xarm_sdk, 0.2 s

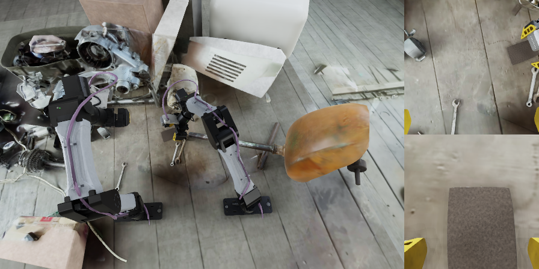R 376 90 26, -22 59 -77, 95 30 -4, 79. L 277 270 311, 47 -2 -88, -3 -100 1, 94. Camera -146 -48 932, 48 -1 -88, -5 -100 -2
right.set_servo_cartesian([376.1, 90.0, 26.3, -177.3, -39.2, 105.7])
right.set_gripper_position(714)
left.set_servo_cartesian([277.4, 270.2, 311.1, 179.5, -27.8, -1.2])
left.set_gripper_position(850)

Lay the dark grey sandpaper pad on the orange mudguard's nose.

right.set_servo_cartesian([375.6, 97.1, 3.0, -177.1, -39.0, 104.9])
right.set_gripper_position(708)
